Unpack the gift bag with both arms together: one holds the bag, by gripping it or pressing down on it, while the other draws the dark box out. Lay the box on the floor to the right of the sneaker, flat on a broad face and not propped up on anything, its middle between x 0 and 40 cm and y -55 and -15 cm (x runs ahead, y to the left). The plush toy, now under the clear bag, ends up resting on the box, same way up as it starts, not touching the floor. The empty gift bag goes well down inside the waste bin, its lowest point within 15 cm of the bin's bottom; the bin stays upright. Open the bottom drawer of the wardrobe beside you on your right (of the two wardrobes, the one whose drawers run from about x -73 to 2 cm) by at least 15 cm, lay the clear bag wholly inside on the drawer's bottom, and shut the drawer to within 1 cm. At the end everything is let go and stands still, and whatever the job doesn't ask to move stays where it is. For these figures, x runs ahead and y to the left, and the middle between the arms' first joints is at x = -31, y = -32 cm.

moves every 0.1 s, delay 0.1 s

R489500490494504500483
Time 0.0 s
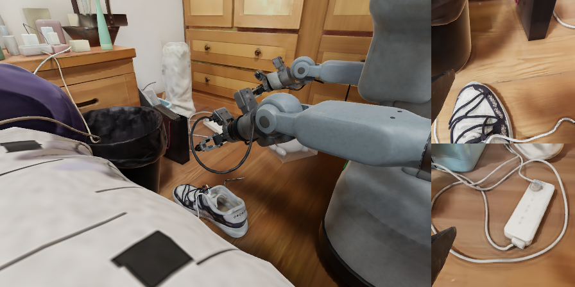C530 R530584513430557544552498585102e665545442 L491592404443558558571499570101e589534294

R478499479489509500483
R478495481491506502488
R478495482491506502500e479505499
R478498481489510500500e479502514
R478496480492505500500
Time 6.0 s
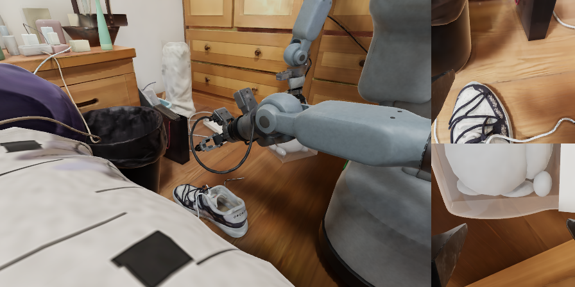C530 R599610503521598498470508595086e609448506 L491592404443558558571499570101e589534294

R509500502500499499500
R508500502e492498496
R508500502500499499500e491498496
R509500503
R508500502500499498500
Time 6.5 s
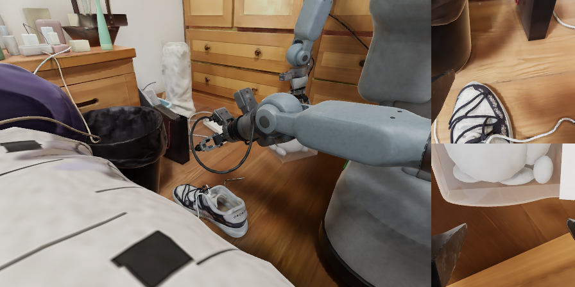C530 R603610504522597499468508595086e607448506 L491592404443558558571499570101e589534294

R505500501
R502500501
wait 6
R511511496502499495500
R521521493504498490500
R519520490503498492500
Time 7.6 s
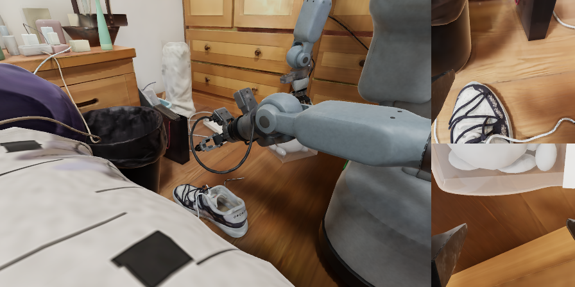C530 R608614503530595502468508594086e603452504 L491592404443558558571499570101e589534294

R517522491503498493500
R519526492504498491500e471532486
R514521492503498493500e472526485
R507524498502498497500
R503532501
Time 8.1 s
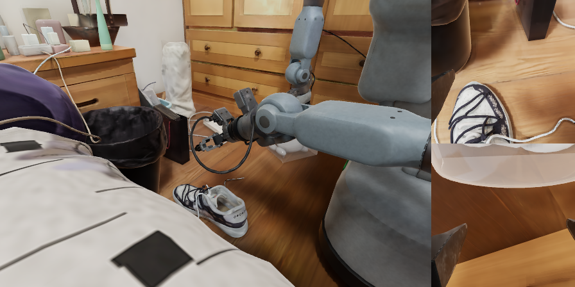C530 R616625500541591509465507594086e593466500 L491592404443558558571499570101e589534294

R501524499
R498524499
R495530499
R483523492498501503500
R471511489498502506500
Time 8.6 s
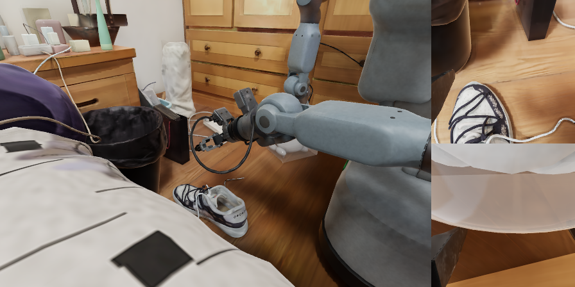C530 R615638499541591508466507594086e592477498 L491592404443558558571499570101e589534294

R462503489498502509500
R461501487497502509500
R462500487497503508500
R463500487497503508500
R469500490499502505500
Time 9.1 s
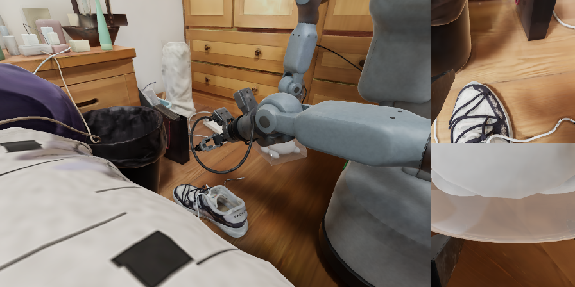C530 R598639493528596502469507595086e592475498 L491592404443558558571499570101e589534294

R475499493
R488476498
R500453501
R510445504499498499470e513447512
R515448502497495497469e510451506
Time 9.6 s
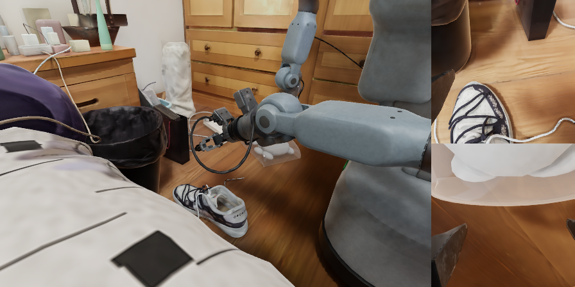C530 R594625492527596502468507594078e591465498 L491592404443558558571499570101e589534294

R523457499495492494478
R528463501494489491494
R532467501493487489500
R531468502493487490500
R531468501493487490500
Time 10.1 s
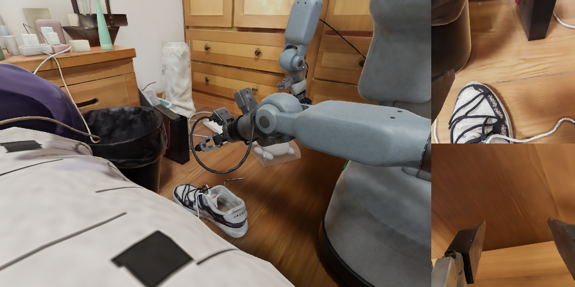C530 R609607491543590498452525584056e591449497 L491592404443558558571499570101e589534294

R532468501493487489500
R531469501493486489500
R531469501492486489500e507486501
R532469499492487489500e512486505
R530470497493488490500
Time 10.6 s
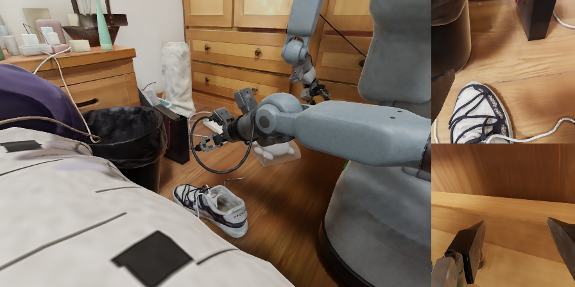C530 R627591492561579500440547565056e590441494 L491592404443558558571499570101e589534294

R530470497492487490500
R532469499492487490500e508488501
R519481500496493494500e513493506
R504495495
R497500498
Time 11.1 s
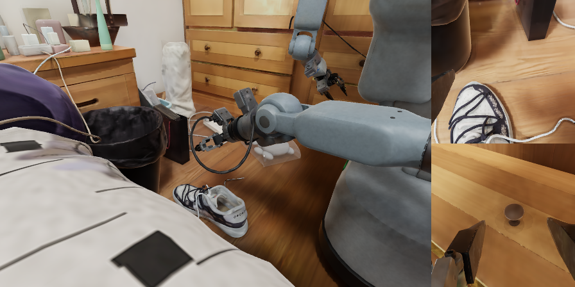C530 R639580491571571503438560550056e592437495 L491592404443558558571499570101e589534294

hold
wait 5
R511509505
R522517510
R521513507e516514515
R521513506e519515516
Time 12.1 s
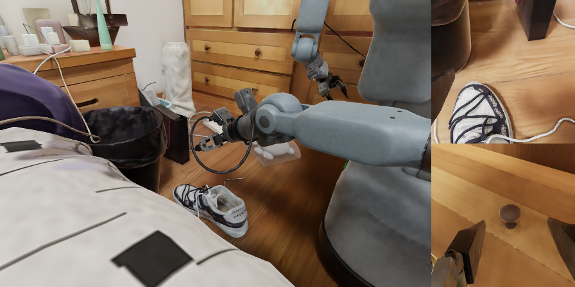C530 R644584494570571504437560550056e595441497 L491592404443558558571499570101e589534294

R522519507
R525520505499500499500
R523519503
R517515501e513516510
R514511500e514512509
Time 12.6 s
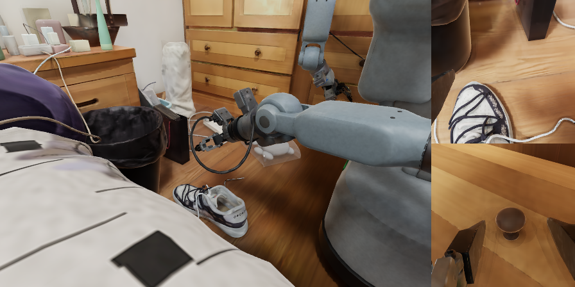C530 R654593496570571504437560549056e600448503 L491592404443558558571499570101e589534294

R507507498500500500460
R502503499500500500460
R501501500500500500460
R499502501500500501472
R499502501500500501471
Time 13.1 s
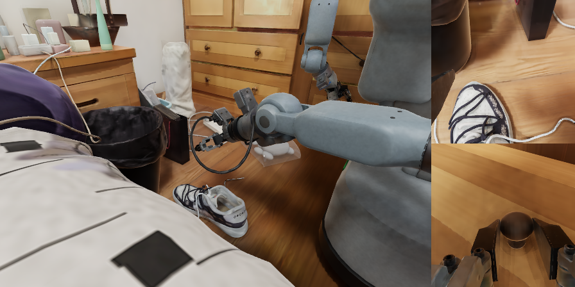C530 R656594496571570503438561549029e603451504 L491592404443558558571499570101e589534294

R499502501500500501471
R499502501
R499502501
R495502495
R490502489
R481502478
R474502469
R477502473
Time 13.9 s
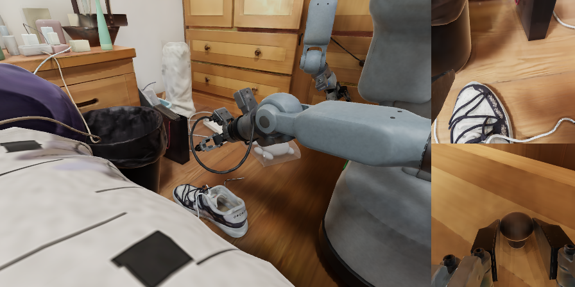C530 R651594490571570504438560550029e600451503 L491592404443558558571499570101e589534294

R478502474
R478502474e475503486
R479502475e472502484
R477502473
R477502473
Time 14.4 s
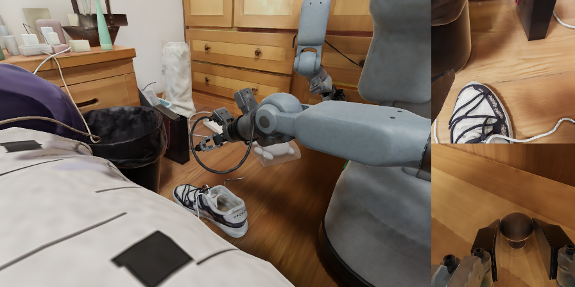C530 R641594477571571503438560550029e591452497 L491592404443558558571499570101e589534294

R480502476
R478502473e479502484
R477502471e476503481
R479502475
R482502479
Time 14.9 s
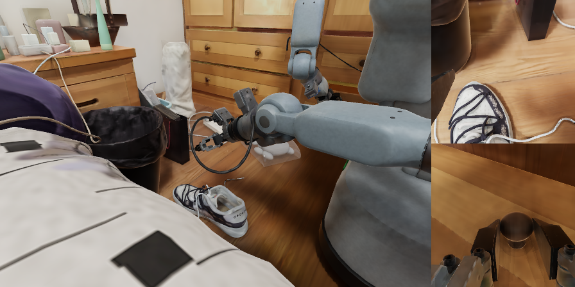C530 R631594465571571503438560550029e583453491 L491592404443558558571499570101e589534294

R485501482
R489501487
R492502491e490500490
R496502496500500500526e492500492
R498501499500500500526
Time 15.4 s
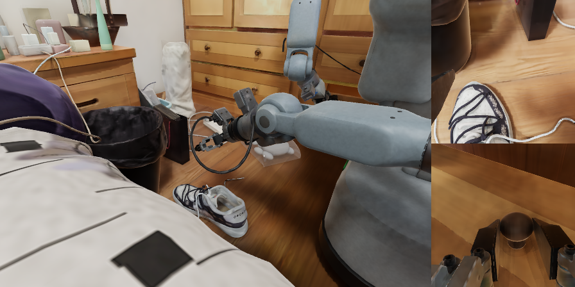C530 R627594460571571503437560550031e579454488 L491592404443558558571499570101e589534294

R499501500500500500523
R500501499500500500508
hold
hold
hold
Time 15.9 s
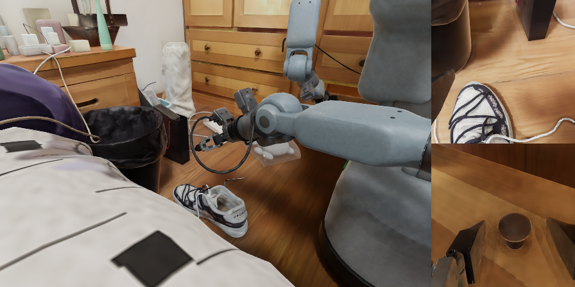C530 R627594460570571503437560550054e578453487 L491592404443558558571499570101e589534294

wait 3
R482488497
R465477493500501501500
R456485503501505505500
R461497512502510507500
R471502514502509506500
R471504514501509507500
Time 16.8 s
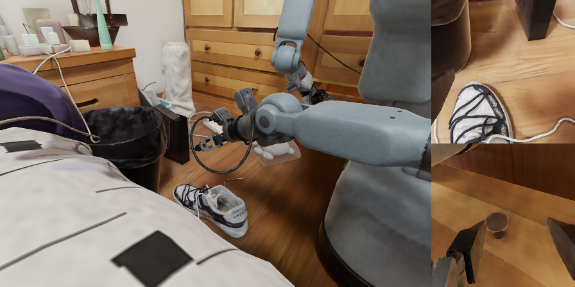C530 R610589461566575497439556557054e580447487 L491592404443558558571499570101e589534294

R469506515501511507500
R471505517502511507500
R471505516502511507500
R468506516501512507500e508497506
R470506516501510507500e504498503
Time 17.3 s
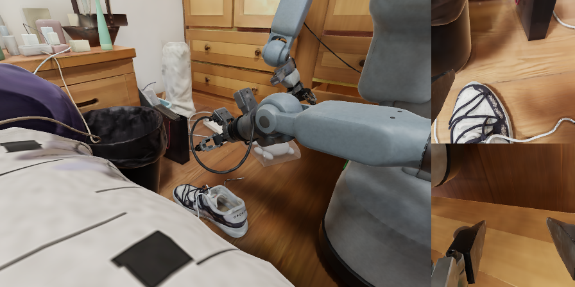C530 R594592468554583485446547570054e585446492 L491592404443558558571499570101e589534294

R472506519502510507500
R470506519502512507500
R472506517502511506500
R472506515502510507500
R470507516501511507500e504503504
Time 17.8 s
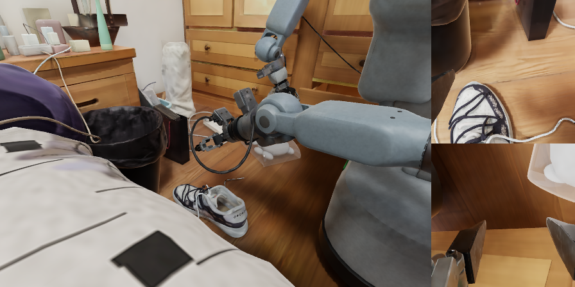C530 R581595475542589480454540579054e589446495 L491592404443558558571499570101e589534294

R473506516501510506500e501503501
R476508520502509506500
R475510522501509506500
R478509521500508505500
R479510523500506505500
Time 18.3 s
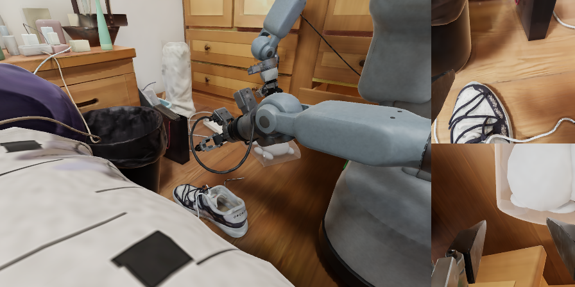C530 R567599485528593475464534587054e591451497 L491592404443558558571499570101e589534294

R480512526500505505500
R483513527500505505500
R485513529499504504500
R487514531499502504500e499524501
R487515532500502504500
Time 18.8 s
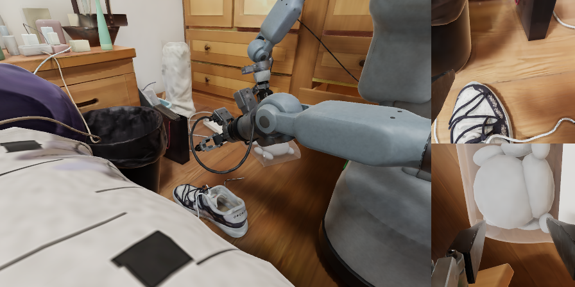C530 R558605497518594471467533588054e592459499 L491592404443558558571499570101e589534294

R494510522
R495509518500501501500
R494508517499500502500
R494508517
R496506514500501501500
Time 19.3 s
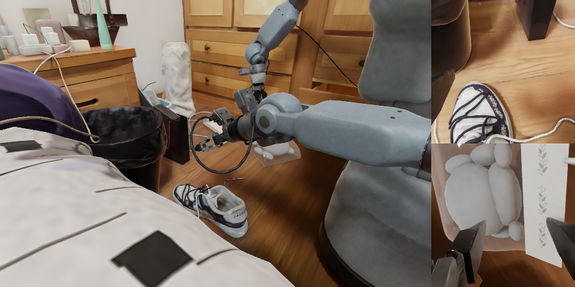C530 R554609507515594470467533589054e591468499 L491592404443558558571499570101e589534294

R496505511
R497504509500501501500
R497503507e505509502
R498503506
R497503506499501501500
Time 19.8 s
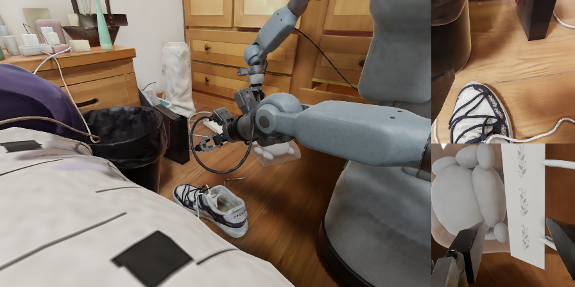C530 R552611511513594470468533589054e592473498 L491592404443558558571499570101e589534294

R498503507
R499502505
R500501502
hold
hold
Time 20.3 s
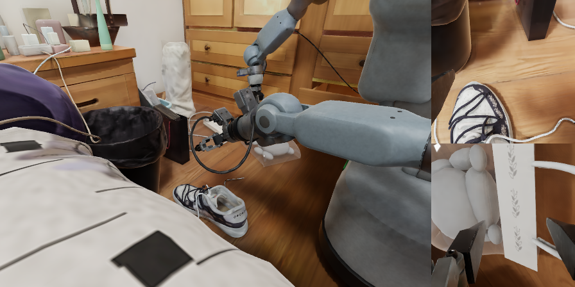C530 R552612513513594470468533589054e592478497 L491592404443558558571499570101e589534294

hold
R501513500500498501500
R502525500
R504532498500498500500
R503531499
R502527499
R502525498501499500500
